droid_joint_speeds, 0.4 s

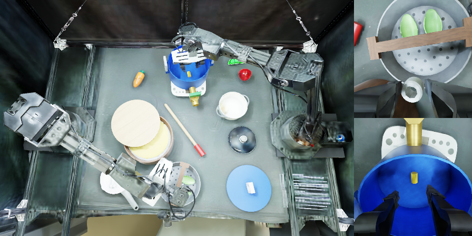R joints -30 29 -19 -4 75 52, 255 -30 102, 10 2 -99, -18 98 0, 43. L joints -31 18 5 17 60 -14, -182 61 89, 14 -25 -96, -88 40 -24, 29. Camera -211 12 924, 29 1 -96, 2 -100 0

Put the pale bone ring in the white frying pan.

[0.00, 0.00, 0.00, 0.00, 0.00, 0.00, 0.31, -0.25, -0.12, 0.16, 0.01, 0.10, -0.53, 1.00]
